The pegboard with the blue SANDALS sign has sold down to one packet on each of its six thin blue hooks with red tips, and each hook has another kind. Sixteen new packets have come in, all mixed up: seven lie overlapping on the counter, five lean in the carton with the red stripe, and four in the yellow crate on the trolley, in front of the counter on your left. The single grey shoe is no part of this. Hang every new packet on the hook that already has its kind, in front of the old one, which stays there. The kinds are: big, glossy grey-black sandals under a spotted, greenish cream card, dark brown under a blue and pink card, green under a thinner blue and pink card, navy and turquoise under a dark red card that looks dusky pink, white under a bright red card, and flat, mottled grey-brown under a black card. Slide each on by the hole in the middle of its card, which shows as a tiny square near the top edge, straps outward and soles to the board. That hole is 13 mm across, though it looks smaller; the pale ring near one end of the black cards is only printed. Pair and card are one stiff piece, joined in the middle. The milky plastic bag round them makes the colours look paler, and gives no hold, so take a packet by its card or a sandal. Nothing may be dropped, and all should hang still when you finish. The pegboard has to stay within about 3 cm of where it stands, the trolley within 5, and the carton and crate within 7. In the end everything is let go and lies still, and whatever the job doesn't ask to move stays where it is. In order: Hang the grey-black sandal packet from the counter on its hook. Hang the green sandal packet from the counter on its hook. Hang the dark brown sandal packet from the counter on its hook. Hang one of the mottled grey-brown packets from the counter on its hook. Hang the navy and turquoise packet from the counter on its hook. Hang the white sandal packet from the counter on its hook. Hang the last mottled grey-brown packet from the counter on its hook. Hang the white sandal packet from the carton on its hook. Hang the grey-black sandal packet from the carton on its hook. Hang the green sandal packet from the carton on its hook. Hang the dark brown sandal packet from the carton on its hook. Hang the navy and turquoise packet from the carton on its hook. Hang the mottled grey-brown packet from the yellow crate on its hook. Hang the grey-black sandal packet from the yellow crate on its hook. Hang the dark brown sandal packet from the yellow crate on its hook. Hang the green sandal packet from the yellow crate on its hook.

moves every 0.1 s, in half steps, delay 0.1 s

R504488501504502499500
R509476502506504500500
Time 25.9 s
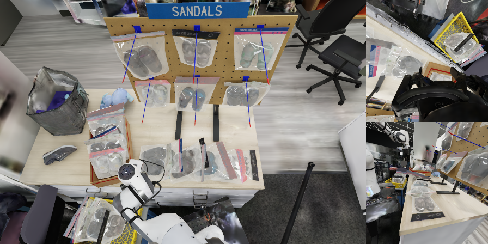C561 R415802323485598511415493447088e506718229

R520448502516510499500
R530420502524518497500
R546388501535524498500
R560366497541528496500
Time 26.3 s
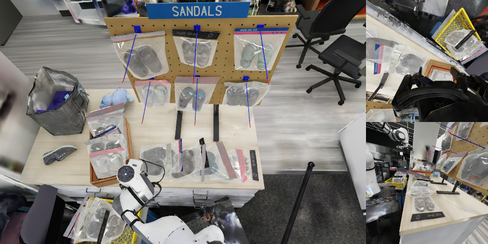C561 R416796324485597518413496450088e508719226

R571352493543530498500
R579348491546532499500
R583350490548532500500
R584356489548532500500
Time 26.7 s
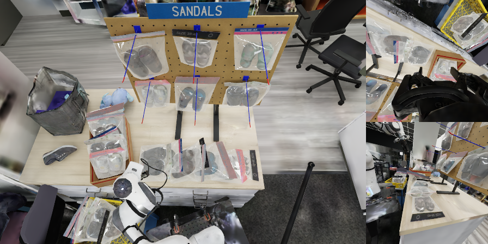C561 R423775324488591539408504461088e513725212

R584358489548532500500
R584360489547532503500
R584360489547534503500
R584360489547534503500
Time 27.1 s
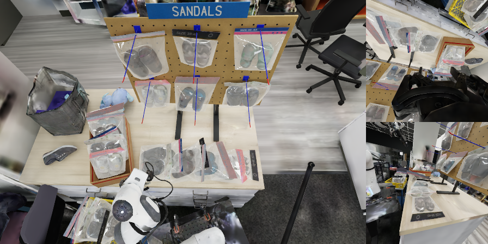C561 R432753323492579560403509476088e516734198

R584360487547534503500
R582360488547532503500
R581360486547532505500
R581360486547532505500
